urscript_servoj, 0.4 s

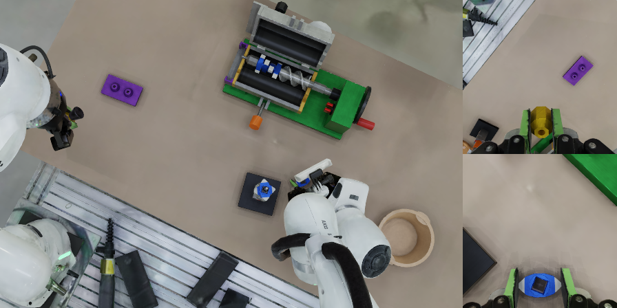R joints 29 2 13 -144 90 173 -100, 428 -101 19, 33 48 -81, 82 -58 -1, 43. L joints 0 -44 -6 -129 -4 85 -139, 303 356 344, 0 0 -100, 72 70 0, 23. Camera 275 16 1325, 10 5 -99, 44 -90 0
servoj([0.4976, 0.0335, 0.2286, -2.5196, 1.5660, 3.0159, -1.7451]) # right
rq_move(129) # right
servoj([-0.0087, -0.7757, -0.0974, -2.2500, -0.0785, 1.4899, -2.4336]) # left
rq_move(189) # left

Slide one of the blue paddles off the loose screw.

servoj([0.4966, 0.0351, 0.2271, -2.5157, 1.5867, 3.0136, -1.7773]) # right
rq_move(85) # right
rq_move(255) # left
